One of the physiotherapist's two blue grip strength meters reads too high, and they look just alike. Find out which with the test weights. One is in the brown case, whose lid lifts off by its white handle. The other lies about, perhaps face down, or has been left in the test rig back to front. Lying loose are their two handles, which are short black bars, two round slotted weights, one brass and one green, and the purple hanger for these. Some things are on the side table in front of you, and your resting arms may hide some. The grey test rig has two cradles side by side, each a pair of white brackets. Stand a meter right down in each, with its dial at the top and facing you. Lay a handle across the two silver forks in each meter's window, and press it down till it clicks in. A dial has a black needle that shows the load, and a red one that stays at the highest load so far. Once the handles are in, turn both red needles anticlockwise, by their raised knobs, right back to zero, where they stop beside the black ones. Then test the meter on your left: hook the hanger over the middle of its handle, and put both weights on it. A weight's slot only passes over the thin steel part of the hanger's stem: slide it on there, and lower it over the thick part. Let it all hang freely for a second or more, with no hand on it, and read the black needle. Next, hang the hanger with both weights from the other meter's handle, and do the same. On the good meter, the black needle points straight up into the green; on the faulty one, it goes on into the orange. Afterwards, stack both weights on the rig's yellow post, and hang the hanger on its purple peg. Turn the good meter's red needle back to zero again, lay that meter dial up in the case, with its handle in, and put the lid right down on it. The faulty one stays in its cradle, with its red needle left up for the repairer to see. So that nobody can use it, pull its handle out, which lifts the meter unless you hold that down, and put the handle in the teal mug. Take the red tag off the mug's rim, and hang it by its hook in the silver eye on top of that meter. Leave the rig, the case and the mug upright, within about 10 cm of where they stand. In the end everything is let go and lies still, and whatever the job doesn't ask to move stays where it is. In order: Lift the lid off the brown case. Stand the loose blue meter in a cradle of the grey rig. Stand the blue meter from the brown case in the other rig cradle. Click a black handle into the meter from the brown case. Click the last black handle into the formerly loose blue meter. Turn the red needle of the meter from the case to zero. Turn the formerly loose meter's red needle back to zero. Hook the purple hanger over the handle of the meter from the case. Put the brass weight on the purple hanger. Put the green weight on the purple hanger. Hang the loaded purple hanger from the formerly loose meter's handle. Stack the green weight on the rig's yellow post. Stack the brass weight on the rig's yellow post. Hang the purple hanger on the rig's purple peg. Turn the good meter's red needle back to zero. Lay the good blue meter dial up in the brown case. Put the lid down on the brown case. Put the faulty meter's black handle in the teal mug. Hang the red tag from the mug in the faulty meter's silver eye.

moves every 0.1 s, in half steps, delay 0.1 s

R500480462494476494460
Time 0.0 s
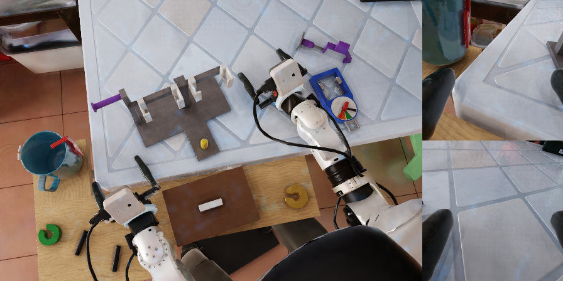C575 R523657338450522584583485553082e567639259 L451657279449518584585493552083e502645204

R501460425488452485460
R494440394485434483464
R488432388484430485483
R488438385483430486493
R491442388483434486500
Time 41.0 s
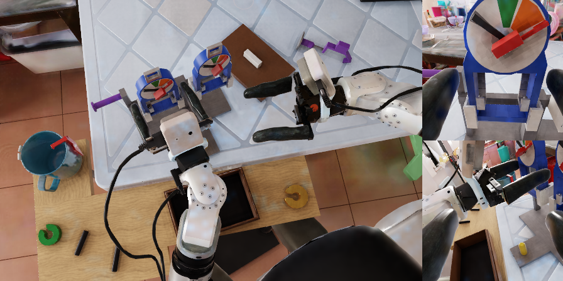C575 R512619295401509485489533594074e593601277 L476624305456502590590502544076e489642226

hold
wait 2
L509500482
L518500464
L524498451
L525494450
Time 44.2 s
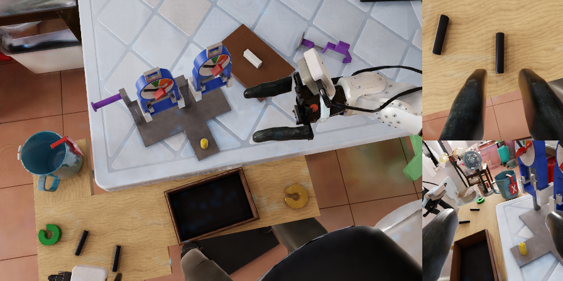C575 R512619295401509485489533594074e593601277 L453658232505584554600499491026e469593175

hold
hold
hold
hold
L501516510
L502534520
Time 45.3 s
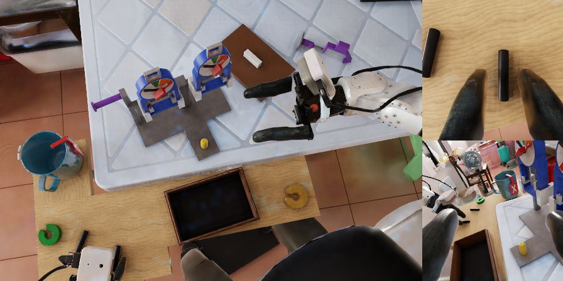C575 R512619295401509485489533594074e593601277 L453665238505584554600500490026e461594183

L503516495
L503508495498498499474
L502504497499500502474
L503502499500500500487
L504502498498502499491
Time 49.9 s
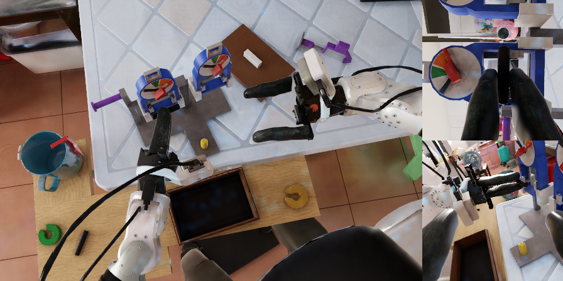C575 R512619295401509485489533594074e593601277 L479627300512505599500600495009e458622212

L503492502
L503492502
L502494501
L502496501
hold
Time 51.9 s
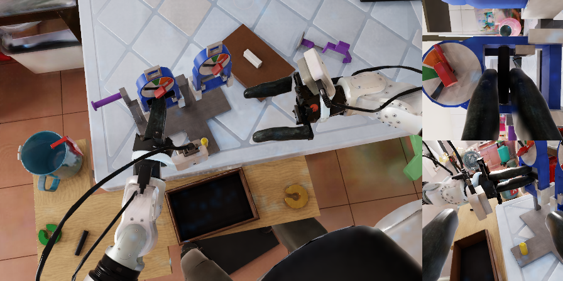C575 R512619295401509485489533594074e593601277 L477627306510504599499600496009e458623217

L495536504
L496548500
L494540498
L494532498493498500491
L495520497490498501491
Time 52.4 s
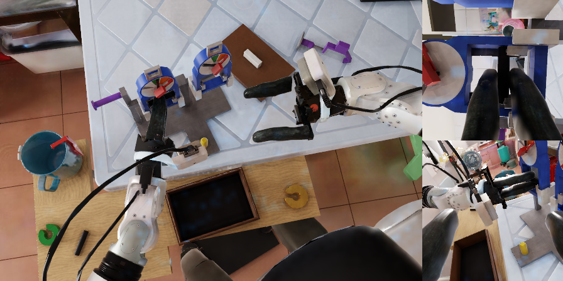C575 R512619295401509485489533594074e593601277 L477630306511499599500600501009e459625218

L495510497491498499491
L498496496
L497490498
L497494498
L496498500
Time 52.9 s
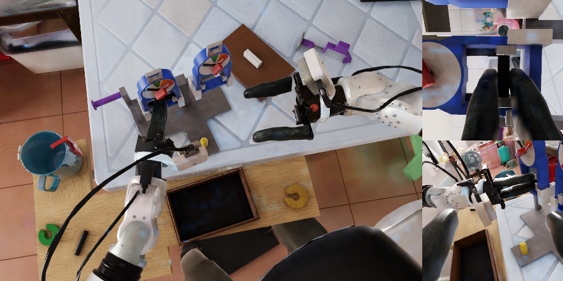C575 R512619295401509485489533594074e593601277 L477631306510504599499600496009e459624218

L496500500
L496500500
L496500500
L496500500
hold
hold
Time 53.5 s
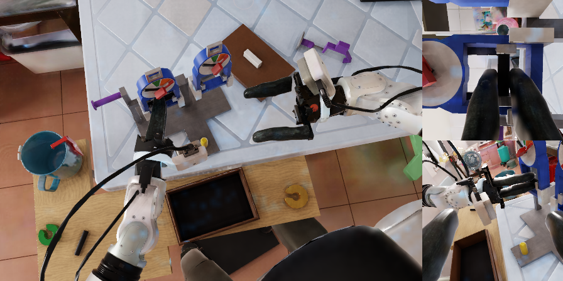C575 R512619295401509485489533594074e593601277 L476631306510504599499600496009e459624217

hold
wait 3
L498500499500500500514
L500500500500500500509
L500500500500500500506
hold
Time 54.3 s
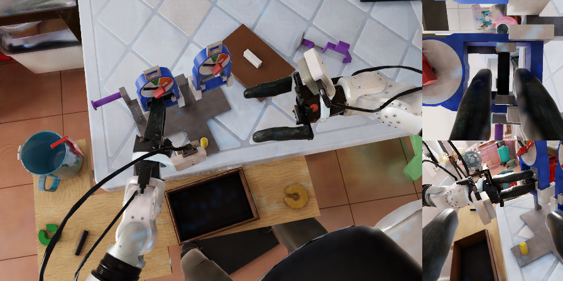C575 R512619295401509485489533594074e593601277 L476631306510505599500600495018e459624216

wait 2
L498498463
L493498425
L478504412484490480500
L469508426472480458500
L454520428460472444507
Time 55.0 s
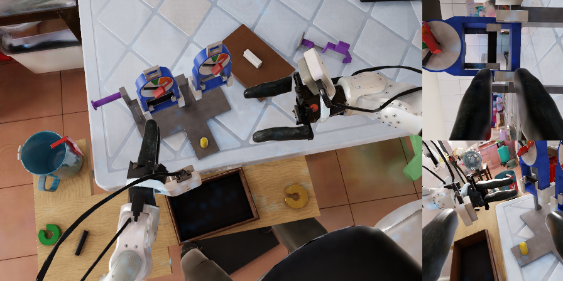C575 R512619295401509485489533594074e593601277 L473633294506511599506599488018e457620206

L443532421457470442507
L434536413457470442505
L434536413458470440500
L438532415460470439500
L432530417461468442500
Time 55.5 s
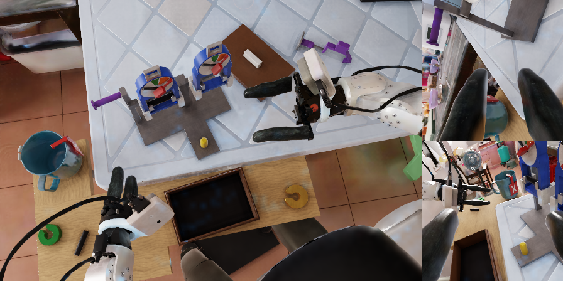C575 R512619295401509485489533594074e593601277 L459643273496547588550577461025e456604193

L428526419463468443500
L427526421464466441500
L425528421467464441500
L422538410461462442500
L421548397454464442500
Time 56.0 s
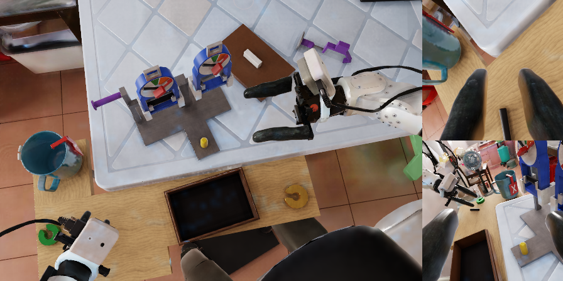C575 R512619295401509485489533594074e593601277 L446651255506572569584534457025e457585196

L419548392451464443500
L440530426468474465500
L461514456479486489500
L484506473486498500500
L490502486493498503500
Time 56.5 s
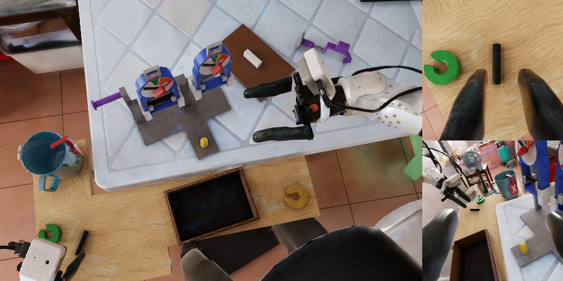C575 R512619295401509485489533594074e593601277 L436658241519582553595498469025e457596190

L488500490
L489500491
L493496500
L496500500
L498500499
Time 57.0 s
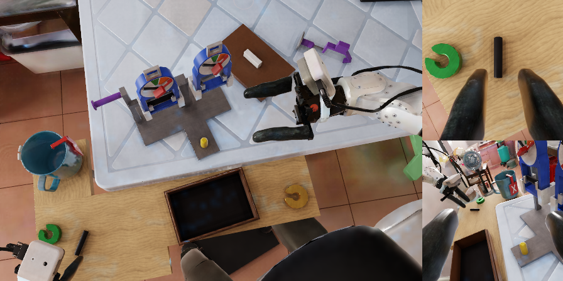C575 R512619295401509485489533594074e593601277 L435658240518584552595499469025e457595191

hold
L499502497
hold
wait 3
L498518503501498498500
L496538510503496499500
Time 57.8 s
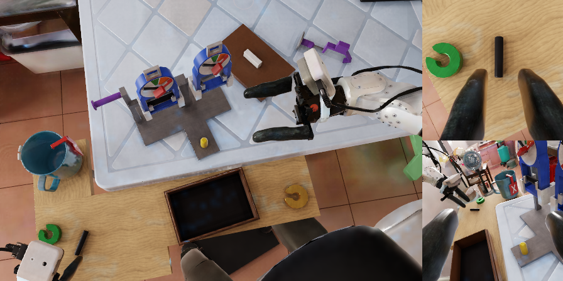C575 R512619295401509485489533594074e593601277 L435658240517583552595499470025e457596191

L501550513
L506554509494500498500
L507540507494502498500
L508532503
L506518499
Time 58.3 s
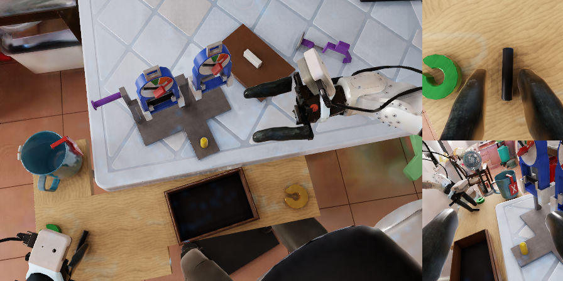C575 R512619295401509485489533594074e593601277 L435666245517582554596499471025e457606192

L506512502
L504506500498500499474
L504504500500500500474
L506504499500500500487
L506504499498502499491
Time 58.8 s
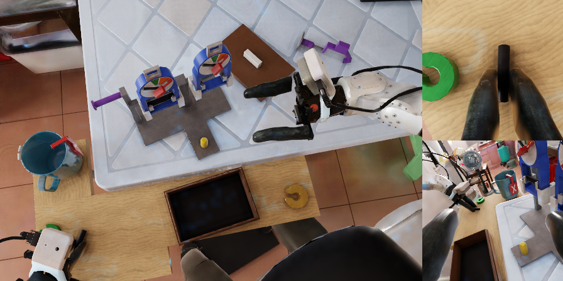C575 R512619295401509485489533594074e593601277 L434668245516583553596500472009e457608192

L506504499498502499491
L504504498498500499491
L504488498
L504472498
L502460501
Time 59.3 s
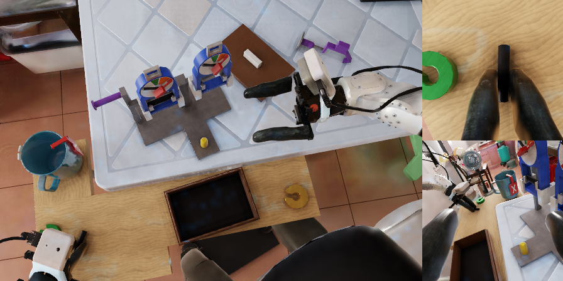C575 R512619295401509485489533594074e593601277 L435667244516584552596499471009e457607192

L497448512
L496460514506500502491
L498478511
L497486512
L495490508
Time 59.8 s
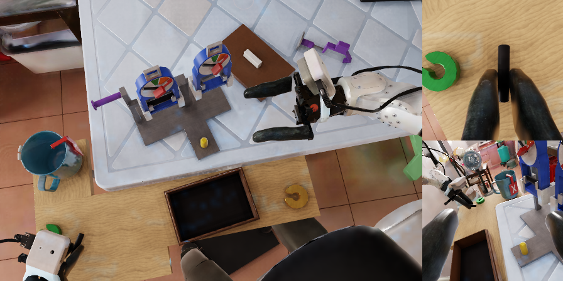C575 R512619295401509485489533594074e593601277 L436662243517584552596498472009e457601191

L496490507
L495490508
L496492507
L497494505
hold
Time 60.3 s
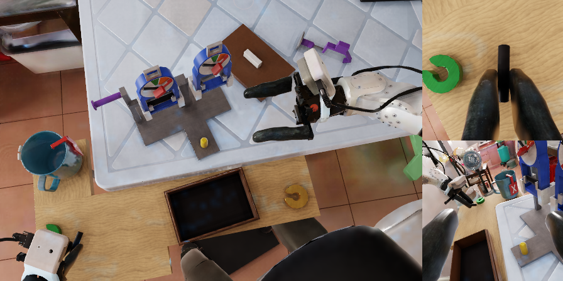C575 R512619295401509485489533594074e593601277 L435661244517584552596499471009e457601191

hold
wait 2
R521494527505522496500 L532484535515510517491
R542488553509546494500 L564468567528520534491
R553472569515560495500 L596454595540528545491
R550456574522562500500 L599444608546528546491
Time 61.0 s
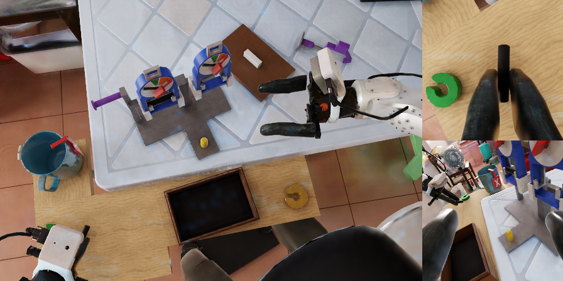C575 R518622300401516503508532594074e595596273 L440658249509581558593514466009e457598190

R525452554521538504500 L603444606546530546491
R506462528515518507500 L597450597542530550491
R496478510507504504500 L598466584536528551491
R498492503 L598472577533526552491
R499496502 L598472577532526554491
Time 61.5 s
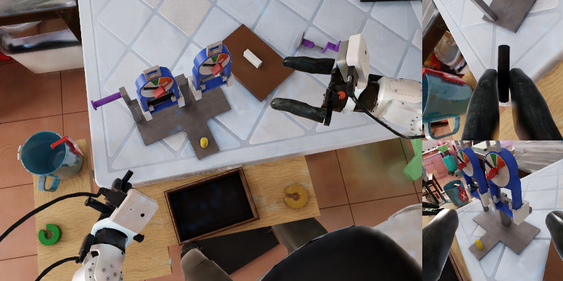C575 R523616308405515526529523593074e598592268 L461645274499555583572558462009e456606194

L597468578534526555491
L594468579534526555491
L597470578535526553491
L594468579537526554491
L597466583538526555491
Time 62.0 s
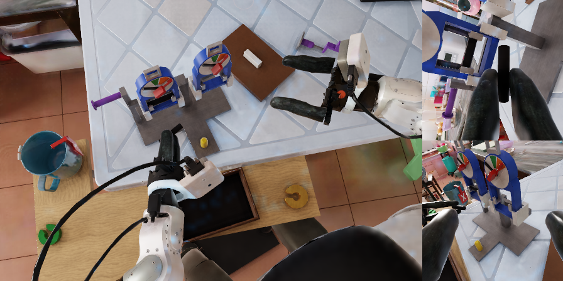C575 R523616308405515526529523593074e598592268 L482635294501529596537589473009e458621215

L597464583538526555491
L597462583539526554491
L565474551527518536491
L534490521514510519491
L513494501506504506491
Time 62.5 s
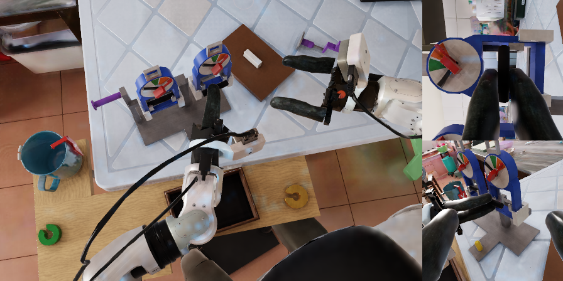C575 R523616308405515526529523593074e598592268 L499628310510507599501600492009e464622236

L514488500506504502491
L517488499506504502491
L517488499506506502491
L513490499504504500491
L506492499
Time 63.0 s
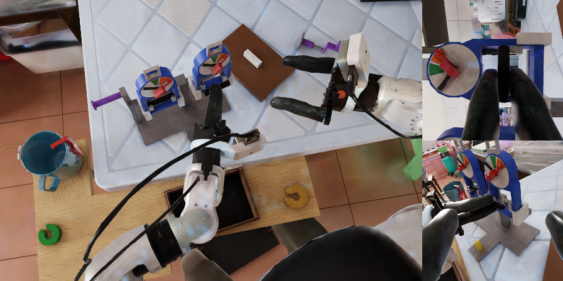C575 R523616308405515526529523593074e598592268 L500628310511506599500600494009e465622236

L504494500
L503498499
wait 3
L498500503
L497500505
L495500508
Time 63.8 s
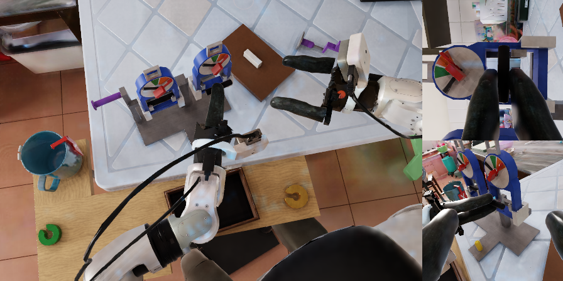C575 R523616308405515526529523593074e598592268 L501627310512505599499600495009e465622236

L492500512
L487498520
L486500526
L486500526
L487500525
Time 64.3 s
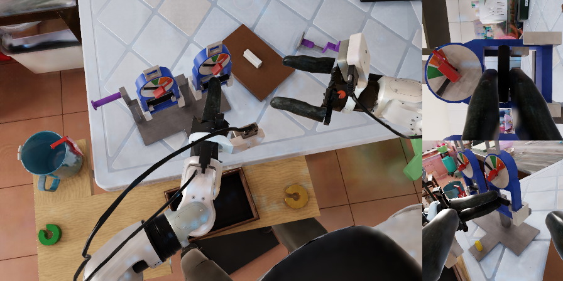C575 R523616308405515526529523593074e598592268 L499628313512505599499600495009e465621237

L489498517
L492498512
L495508508
L495518508
L494534506
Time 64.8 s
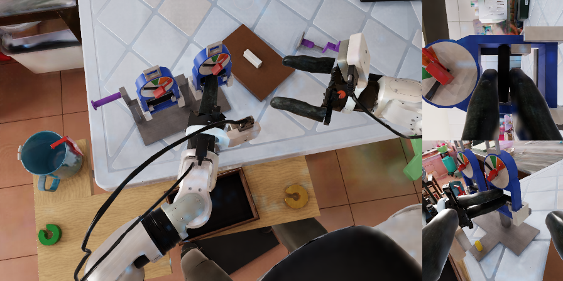C575 R523616308405515526529523593074e598592268 L498628316512505599499600495009e465621238

L494546501
L494540501
L493530500494498501491
L494516498493498500491
L494508498493496500491
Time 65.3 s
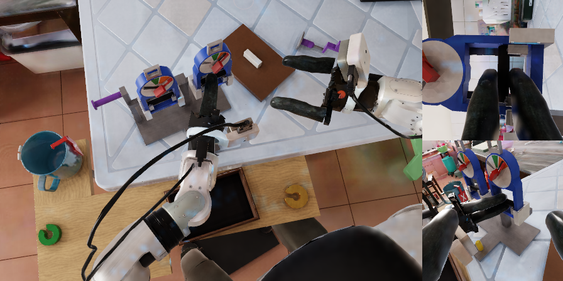C575 R523616308405515526529523593074e598592268 L498631317513500599500600500009e466624237

L494502498493496500491
L496496500494498501491
L498494499
hold
hold
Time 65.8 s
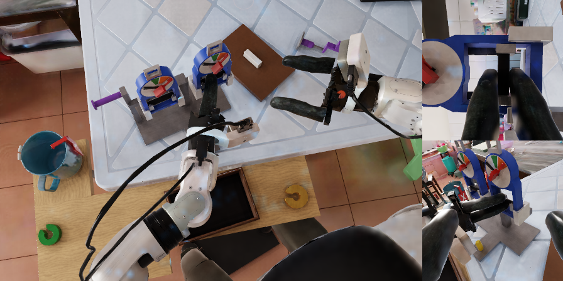C575 R523616308405515526529523593074e598592268 L498631316512504599499600496009e466623237

hold
hold
L497500501498498499514
L497500501498498499509
L497500501500500500506
hold
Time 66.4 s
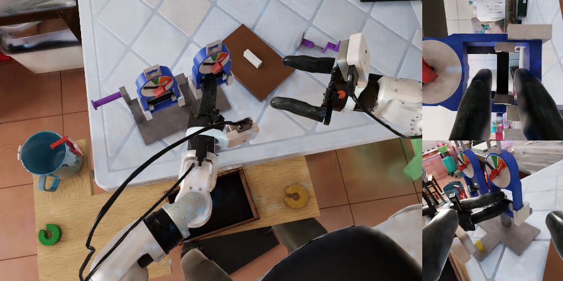C575 R523616308405515526529523593074e598592268 L497631316511505599499600495018e466623237

hold
hold
L495500463
L491498425
L477466409501508506500
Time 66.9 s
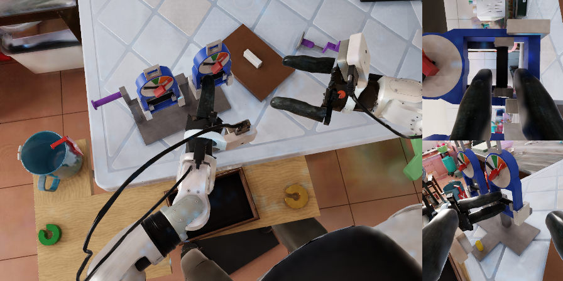C575 R523616308405515526529523593074e598592268 L496632313510505599499600495018e464621234

L473432419502520511500
L469412426505530515505
L467408429506530513505
L466418434503528507500
L469420437502526501500
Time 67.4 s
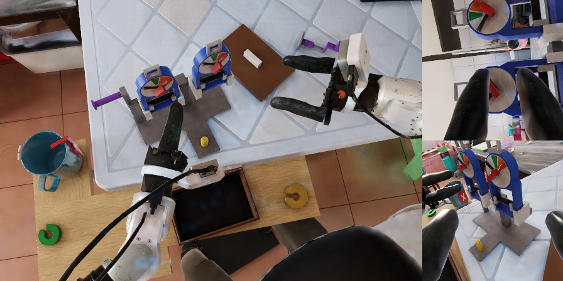C575 R523616308405515526529523593074e598592268 L484617296521504598486599499022e452607216

L467442455495510478500
L461462473490494456500
L455478488486480436500
L448488493482472432500
L451496499485470431500
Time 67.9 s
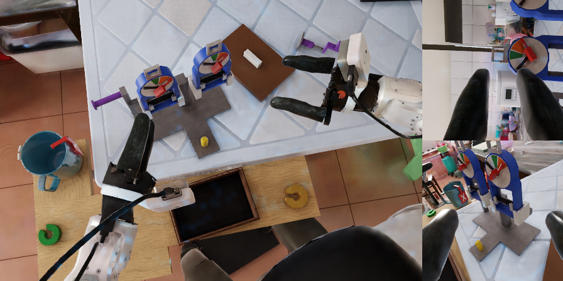C575 R523616308405515526529523593074e598592268 L475606289522503598509599495022e452595203

L456504503487466435500
L488526516502462452500
L519546529513456468500
L547566537521452482500
L547574537523446493500
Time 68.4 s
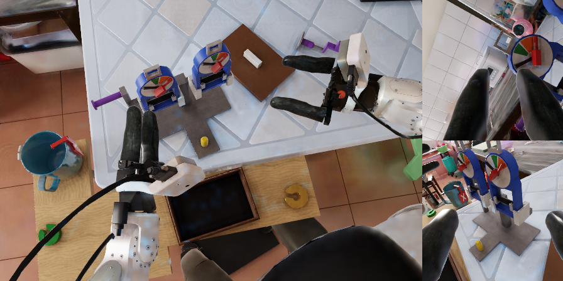C575 R523616308405515526529523593074e598592268 L476608293498495600549587505022e452603211

L517552518513458506500
L494526506505476510500
L479508496498488511500
L495508497
L499506497
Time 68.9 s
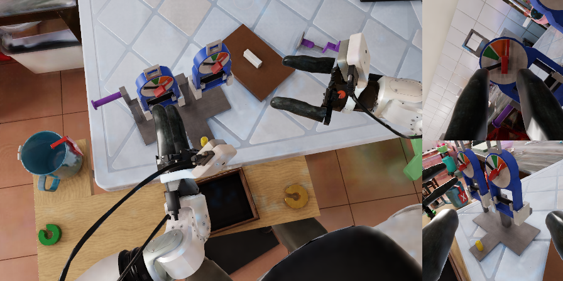C575 R523616308405515526529523593074e598592268 L480615297478487597547586522022e458620227

L501504498
L501504498
L501504498
hold
hold
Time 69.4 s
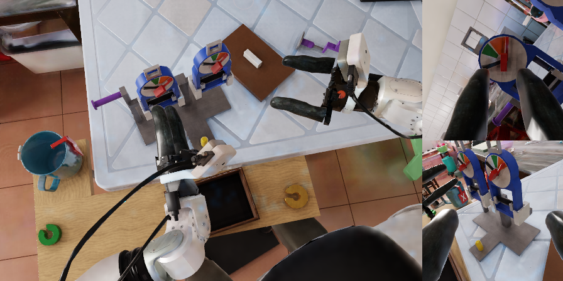C575 R523616308405515526529523593074e598592268 L480616297477488597546586522022e459620227

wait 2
L495498516
L491496532499500497500
L489496536
L489496529499498494500
L492496516
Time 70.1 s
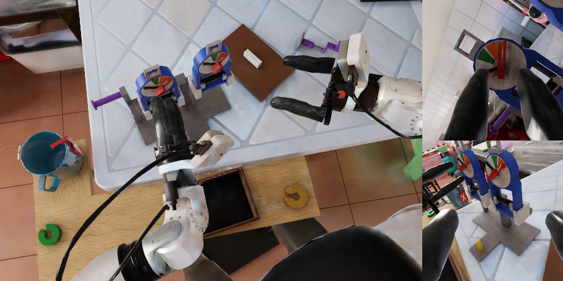C575 R523616308405515526529523593074e598592268 L479616301478489597547586520022e459619229

L495496511
L496496507501498498495
L497496505500500500495
L498494503500500500495
L496494502501500498495
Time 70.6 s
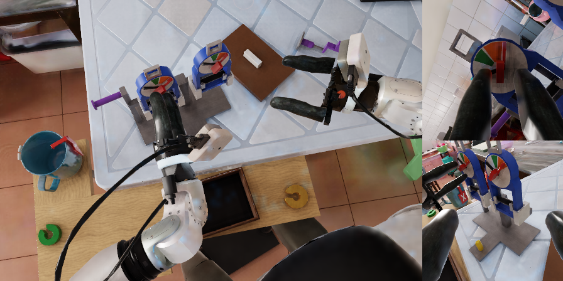C575 R523616308405515526529523593074e598592268 L478616302477490597548585520018e459619230

L499496502501498498495
L499498502500498500495
L497500501500498500495
L497500501500500500495
L498500499502500501495
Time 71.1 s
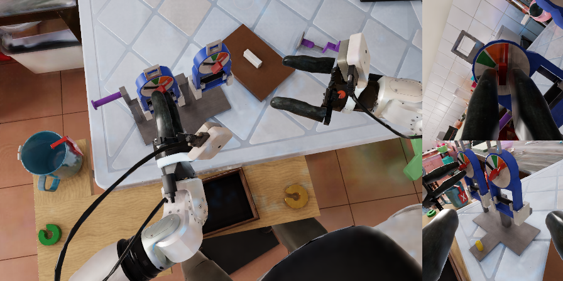C575 R523616308405515526529523593074e598592268 L478615303477490597548585520008e459619230

L500500500500500500495
L500500500500500500495
L500500500500500500495
L500500500509498482508
L500500500516496463500
L500500500521494449500
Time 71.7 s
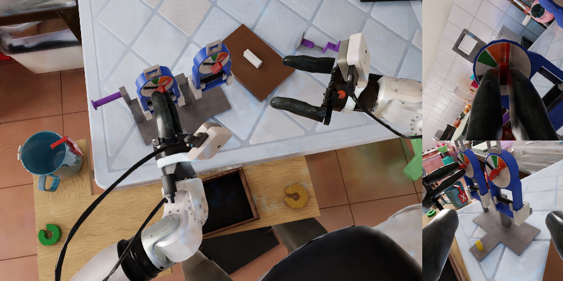C575 R523616308405515526529523593074e598592268 L478615303475488596553582524006e460620230

L500498500521494445500
L498498499521494445500
L497500501519496444500
L499498502519496444500
L499500502521496445500
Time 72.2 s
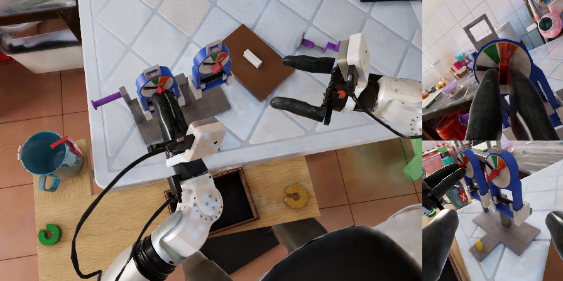C575 R523616308405515526529523593074e598592268 L478615303465485592578550538007e467630228

L498500499521498445500
L498500499519498444500
L500502500519500444500
L500500500520498442500
L501502498520500442500
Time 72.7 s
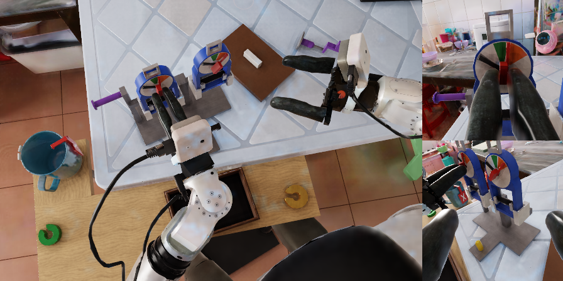C575 R523616308405515526529523593074e598592268 L478615303457488589589508544007e474636228

L501502498519500444500
L503502499519502444500
L503504499519502444500
L503502499515502462500
L506502499507504481500
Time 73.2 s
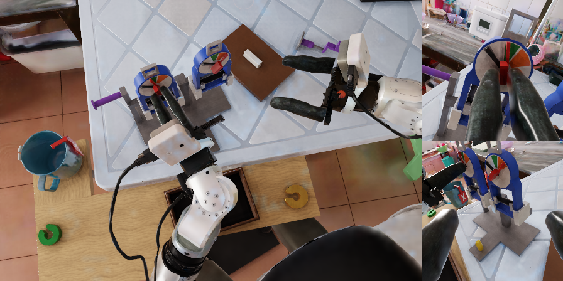C575 R523616308405515526529523593074e598592268 L477615303452494587583465543006e482640228

L507504500500504496500
L509504501
L509504501
L509506501e511504498
L507504500e509504496
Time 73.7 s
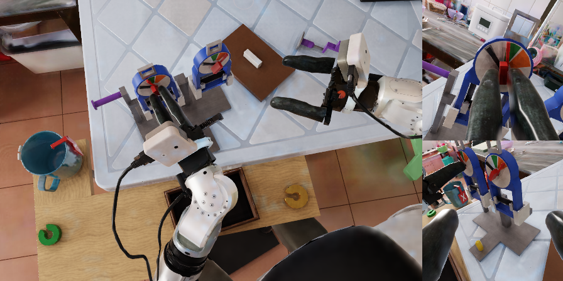C575 R523616308405515526529523593074e598592268 L477615303451494587581460543006e483640228

L506502499
hold
hold
hold
Le476490504
Le450476511
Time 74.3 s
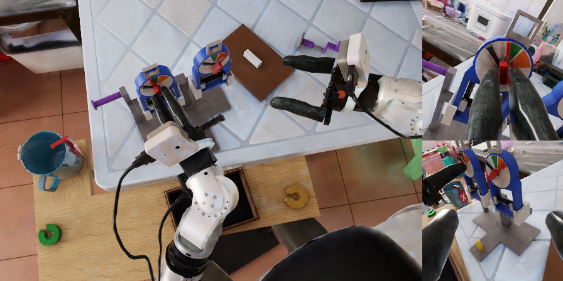C575 R523616308405515526529523593074e598592268 L478615302452495588582461542006e483640228

Le434462517
L505504503e437454521
L500504500e437446524
L496504500e441440526
L492506497
